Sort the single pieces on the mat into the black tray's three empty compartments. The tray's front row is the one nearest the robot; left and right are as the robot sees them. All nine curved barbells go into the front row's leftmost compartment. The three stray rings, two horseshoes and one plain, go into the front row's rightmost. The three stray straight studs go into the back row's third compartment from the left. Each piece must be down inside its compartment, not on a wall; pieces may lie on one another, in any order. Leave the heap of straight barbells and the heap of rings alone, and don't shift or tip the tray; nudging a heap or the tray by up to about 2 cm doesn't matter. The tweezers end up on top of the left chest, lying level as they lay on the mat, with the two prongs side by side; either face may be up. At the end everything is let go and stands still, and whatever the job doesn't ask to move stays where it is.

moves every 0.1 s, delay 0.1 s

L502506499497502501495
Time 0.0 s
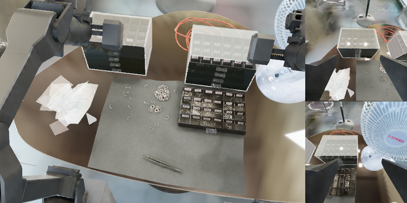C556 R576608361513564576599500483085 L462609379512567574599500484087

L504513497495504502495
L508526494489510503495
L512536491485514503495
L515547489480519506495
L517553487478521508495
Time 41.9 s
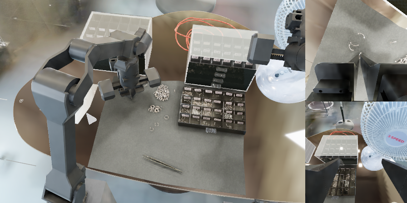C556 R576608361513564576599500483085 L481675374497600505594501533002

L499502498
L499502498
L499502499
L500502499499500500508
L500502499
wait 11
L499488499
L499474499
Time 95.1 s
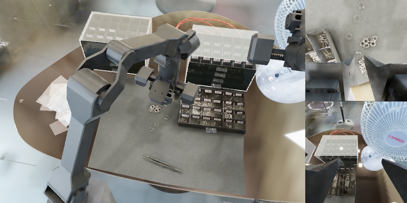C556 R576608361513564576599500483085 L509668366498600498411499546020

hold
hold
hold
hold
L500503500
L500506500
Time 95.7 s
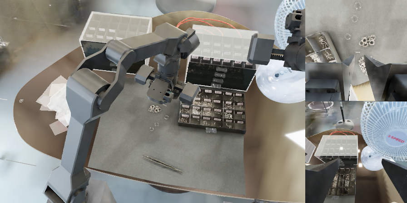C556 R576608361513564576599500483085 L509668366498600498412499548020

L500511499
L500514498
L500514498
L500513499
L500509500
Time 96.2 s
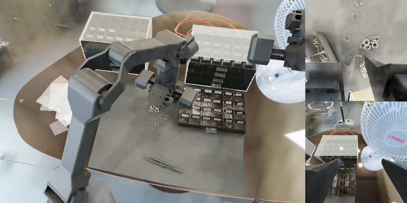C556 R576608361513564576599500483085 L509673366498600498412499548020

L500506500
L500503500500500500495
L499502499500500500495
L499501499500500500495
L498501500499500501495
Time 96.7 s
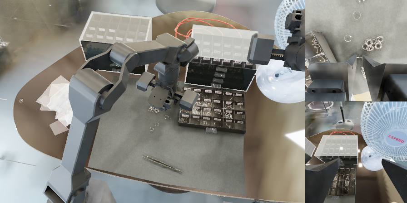C556 R576608361513564576599500483085 L509675365499600498412500548012

L499501500499500501495
L499501500500500501495
L499501499500500500495
L499501500500500500495
L500501500500500500495
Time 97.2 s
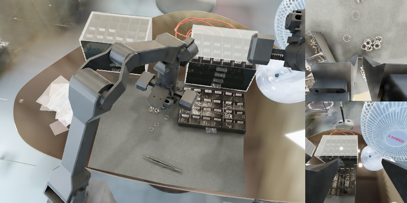C556 R576608361513564576599500483085 L509675366499600498412500548008

L501500499500500500495
L500501499499500500508
hold
hold
hold
hold
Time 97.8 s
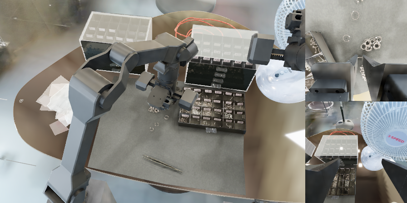C556 R576608361513564576599500483085 L509675366499600498412500548008

L500485500
L500470500
L503467501
L504474502502499499500
L512486503504497498500
L519493505505495498500
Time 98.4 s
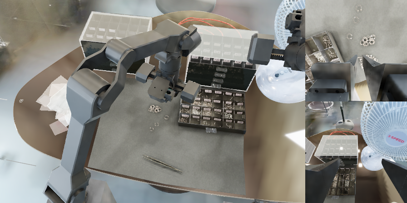C556 R576608361513564576599500483085 L510665366498600498412499547008

L530498508507492497500
L537498511509490496500
L544498512510488496500
L546497512511488496500
L544497512511488496500
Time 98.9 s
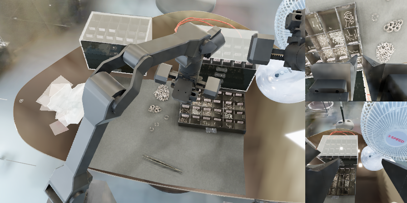C556 R576608361513564576599500483085 L527665370502599511406498533008

L541498511510489497500
L533499509508491498500
L526499507507493498500
L514505504504496499500
L508509502
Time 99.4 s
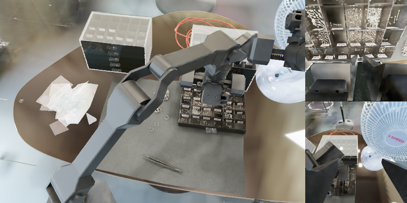C556 R576608361513564576599500483085 L543666373502597525402497518008

L503511502
L501510501
L500505500
hold
L501498501
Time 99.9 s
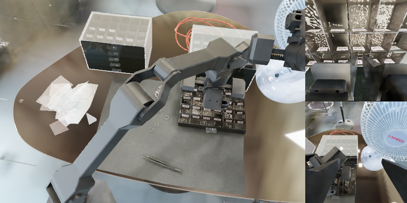C556 R576608361513564576599500483085 L544671374501596527401497517008

L501498500
L501497500
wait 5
L500500500500499500514
L500500500500499500507
L500498500
L500497500
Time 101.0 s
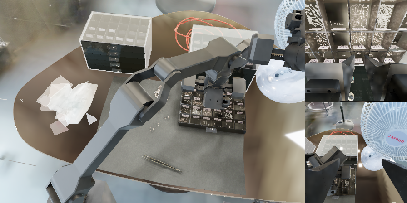C556 R576608361513564576599500483085 L544670374502596527401497516015

L500490500
L500483500
L499486499
L498493497
L495499493
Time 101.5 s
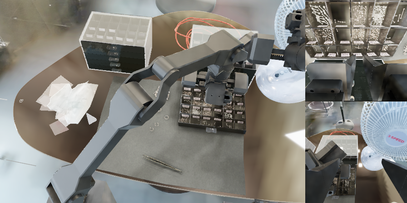C556 R576608361513564576599500483085 L544665374502596527401497516014

L493500489
L489500482500500500510
L487501478500500500510
L482500472500499500500
L480500468499498500500
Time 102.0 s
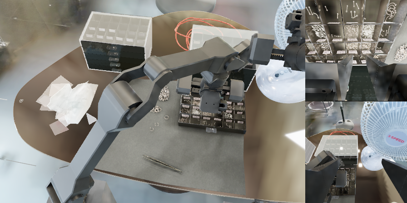C556 R576608361513564576599500483085 L539665366502596527401497517025

L477500462495493501500
L475500459492487501500
L472500455487478499500
L470501452484472498500
L471500451479465495500
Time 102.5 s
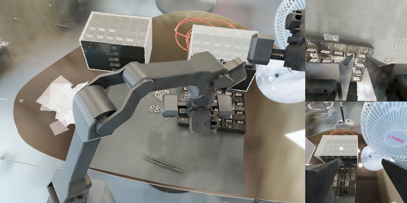C556 R576608361513564576599500483085 L528664349497598518400497500024

L472500451476460493500
L474500454476457488500
L476500456478456485500
L479504462481459483500
L482507467484461482500
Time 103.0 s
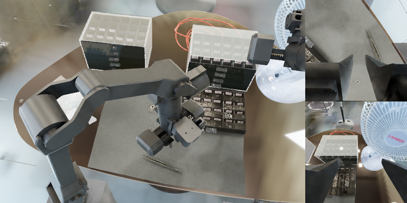C556 R576608361513564576599500483085 L513663324516597481428498430024

L488509478490471485500
L493509485494480489500
L497504493498491495500
L498501497499497499500
L500499501
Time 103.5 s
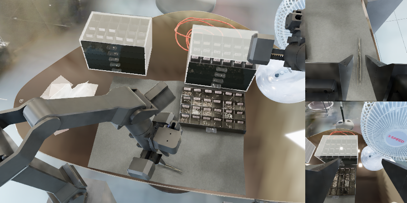C556 R576608361513564576599500483085 L508666315541589480460498408024

hold
hold
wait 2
L500503499
L500506499
L500511499
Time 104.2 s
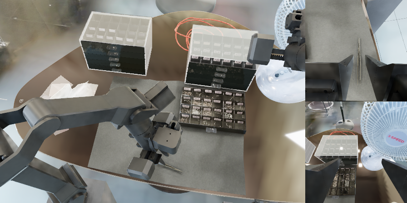C556 R576608361513564576599500483085 L508667315541589480460498409024

L500514499
L500515499
L500513500
L499509500
L499506500
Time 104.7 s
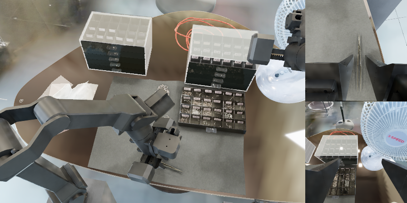C556 R576608361513564576599500483085 L508673315541589480459498409024

L499503500500500500495
L500501500500500500495
L500501500500500500493
L500501500500500500494
L500501500500500500495
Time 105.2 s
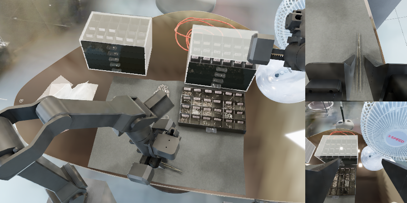C556 R576608361513564576599500483085 L508674315541589480460498409012

L499501500500500500495
L499500500500500500495
hold
hold
hold
L500500500500500500506
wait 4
L500475500
L500450500
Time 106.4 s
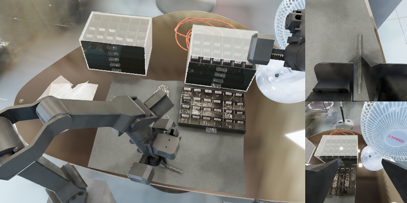C556 R576608361513564576599500483085 L508673315542589480460498409003

L498439507500497500500
L496442513500494500500
L490447528500487500500
L486451538500483500500
L481458551501477499500
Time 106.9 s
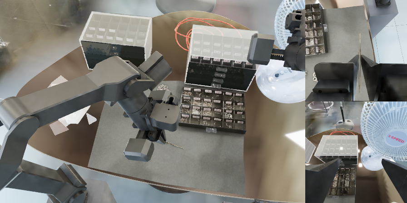C556 R576608361513564576599500483085 L506646323543589485471498404003

L479464556501474500500
L476473564500470500500
L474480567500469500500
L473489570500468500500
L473495570500468500500
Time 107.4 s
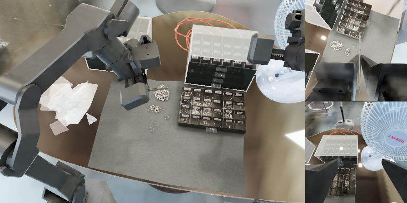C556 R576608361513564576599500483085 L495632353545589507519498402003

L473499569500468500500
L473499568500469500500
L474499565501471500500
L476499561501472500500
L478500556500474500500
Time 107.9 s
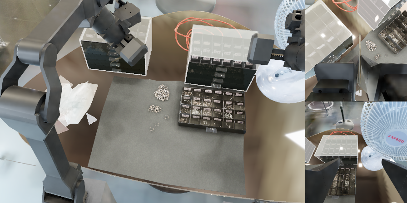C556 R576608361513564576599500483085 L483632387534590529566499425003

L480500552500476499500
L482499545500480499500
L483499539500482500500
L486499532500485500500
L489500528501487500500
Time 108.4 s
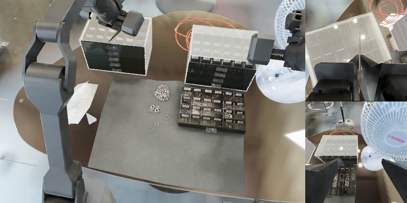C556 R576608361513564576599500483085 L475632411521590539589500454003

L492500522501490500500
L493500517500492500500
L495500511500494500500
L497502508500496500500
L498507504
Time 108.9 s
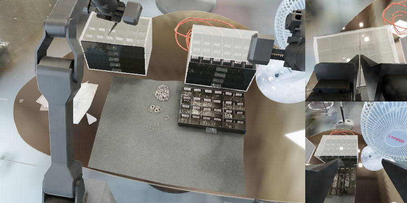C556 R576608361513564576599500483085 L472633420514590541594500467003

L499511502
L500513501
L500511501
L500508501
L500505500
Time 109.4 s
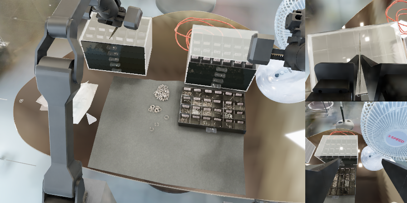C556 R576608361513564576599500483085 L471638420514590541595500468003

L500503500
hold
hold
hold
R496503499499501500495 L500501500500500500521
R493505498498501500495 L500500500500500500521
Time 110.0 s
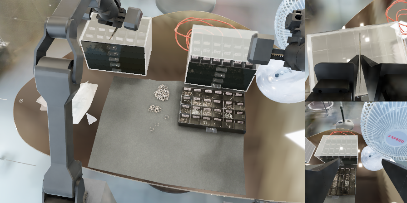C556 R576608361513564576599500483084 L472638420514590542595500468007

R485511496495501500495 L499501500500500500514
R480516495492501501495 L497500501
R471523493490500501495 L497494497
R467526492489500502495 L498487494
R460530491487500502495 L497480486
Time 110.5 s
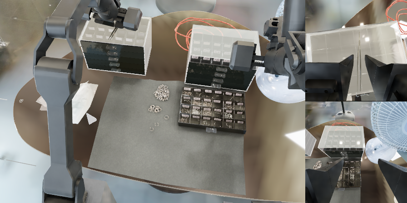C556 R565615358513573568598499483071 L471638420514590541595500468023

R457533490485501502495 L497474479
R453535489484501502495 L495476470
R452536488484501503495 L495478466
R450537488484501503495 L496484471
R448538488483500503495 L498489478
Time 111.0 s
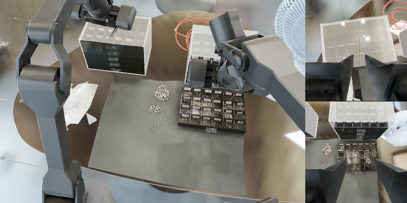C556 R542632354510588546598499482056 L467628407513590542595501469023

R449538488483500503495 L500495489
R449536488483500503495 L501497496
R452535489484501502495 L502498500
R454533490485501502495 L501498500
R459530491487501503495 L501497500
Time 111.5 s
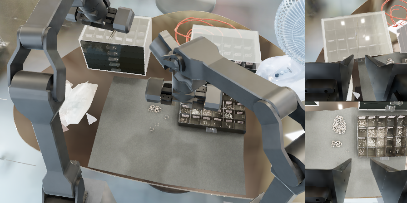C556 R517651349506598519598498482041 L467626403513590542595501469023

R462528491488501503495 L501497500
R468523492490500502496 L502497500
R473519494491500501495
R482513496494500501495
R488508498496501501500
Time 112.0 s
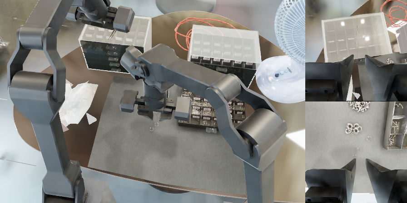C556 R501663345502600501598498481026 L467626403513590542595501469023

R495503499498501501495
R498501500
hold
hold
hold
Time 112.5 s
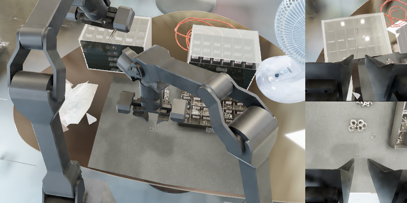C556 R499665345502600498598498480026 L467625403513590542595501468023

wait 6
R499503499500499499495
R499506498500499499495
R498511497
R498515496
R499518497
R499518498
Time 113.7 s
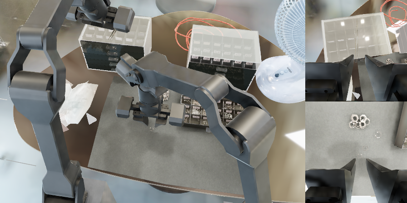C556 R498669343502600498598498481021 L467625403514590542595501468023

R500516499
R500513500
R500509500
R500505500
R501504500
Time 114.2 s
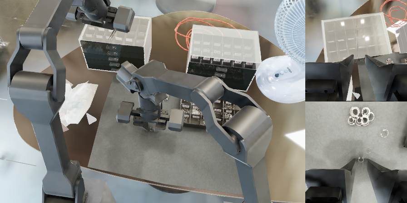C556 R498674343502600499598498481021 L467625403514590542595501468023

R501504500
R501504499
R500503499
R500503499
R501503500
R500503500
R501504500
R501503500
R501503500
R500504500
R500504500
R500503499
R501500501
R501497503
R500499503
R500500502
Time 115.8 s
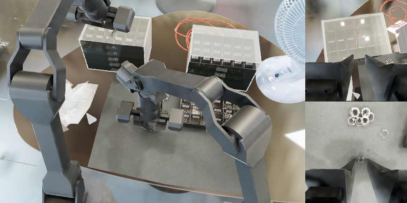C556 R498674343502600498598498481021 L467625403514590542595500468023

R500502500
R500503500
R500503500500500500495
R500502500500500500495
R501502500500500500495
R502502501500500499495
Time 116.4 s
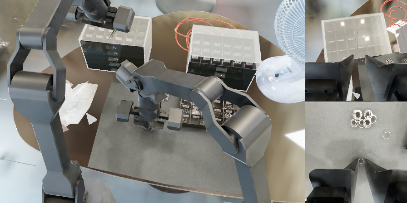C556 R497674344501600499598499481013 L467625403514590542595500468023

R502502500500500499495
R501501500500500499495
R501501500500500499495
R501501500500500500495
R502501500500501500508
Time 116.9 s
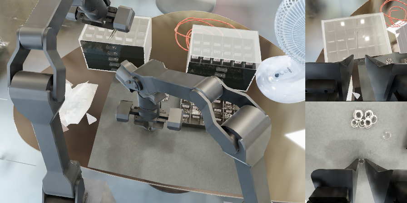C556 R497674344501600499598499482010 L467625403514590542595500468023

R502501500
R501502500
hold
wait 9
R501488500
R501475500
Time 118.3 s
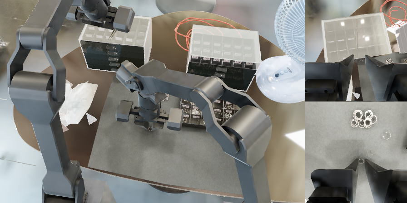C556 R497674344501600499598499481010 L467625403514590542595500468023

R508473500
R514478499
R530489496500499500500
R543495493
R555498489500498501500
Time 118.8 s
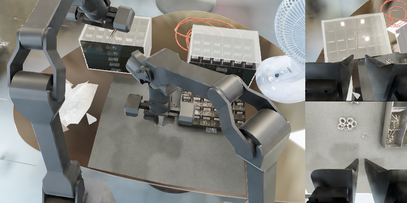C556 R507665342503600498598497481010 L467625403514590542595500468023

R562498488
R568498487
R571499489501498500500
R569498496
R567498502501498500500
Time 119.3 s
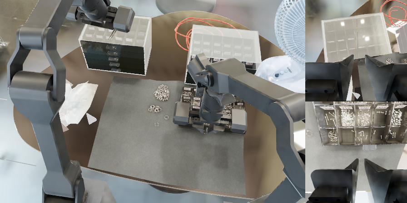C556 R540665336502600498599498483010 L467625403514590542595500468023

R557500512
R547502520500498501500
R529502522
R517502519
R505501510
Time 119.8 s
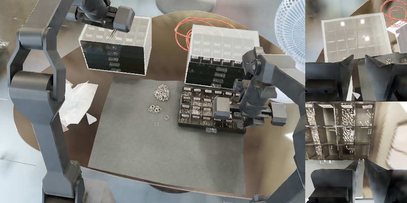C556 R564666342501600497599498486010 L467625403514590542595500468023

R501499504
R499499501
R499499502
R499499501
R499498501
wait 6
R499503502
R498505504
R498508503
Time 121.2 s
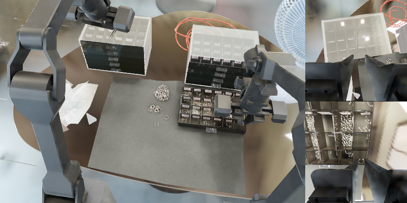C556 R565666344501600498599499486010 L467625403514590542595500468023

R499510501
R500509499
R500506499
R500503500
hold
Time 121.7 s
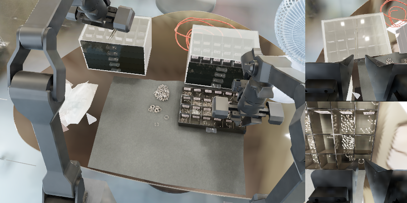C556 R564670344501600498599499486010 L467625403514590542595500468023

hold
hold
hold
R501500500500500500514
R501500499501500500507
R501499499
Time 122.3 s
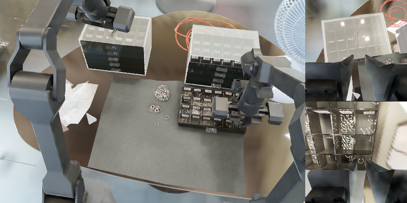C556 R564670344501600498599499486018 L467625403514590542595500468023

R500497499
R500488500
R500480500
R497484501
R492491501
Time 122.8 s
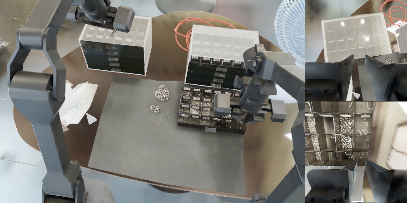C556 R564665344501600499599499486016 L467625403514590542595500468023

R479497504
R468499505500499500500
R452500507500498500508
R442500508500498500508
R433500510500498500500
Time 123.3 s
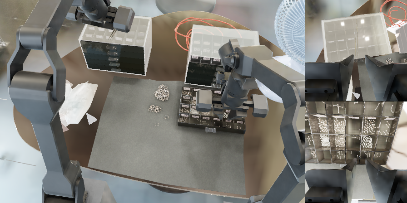C556 R549664347501600499599499488021 L467625403514590542595500468023

R430500510
R431503511500498500500
R435506510
R452507508500498499500
R466507505
